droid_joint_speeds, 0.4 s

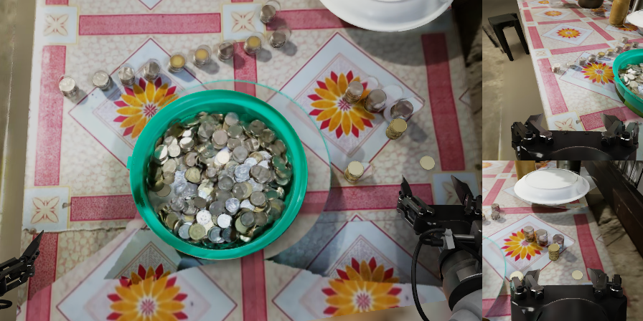R joints -106 59 45 139 44 -41 19, 365 -301 105, 78 -1 -62, -1 -100 0, 74. L joints 119 -71 -70 -136 -27 31 30, 296 323 119, 78 -22 -59, -26 -97 2, 88. Camera 115 -11 989, 31 0 -95, -1 -100 0

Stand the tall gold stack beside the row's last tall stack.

[1.04, -0.45, -0.82, -0.19, 1.42, 0.01, 1.70, 0.31, 0.00, 0.00, 0.00, 0.00, 0.00, 0.00, 0.00, 0.00]
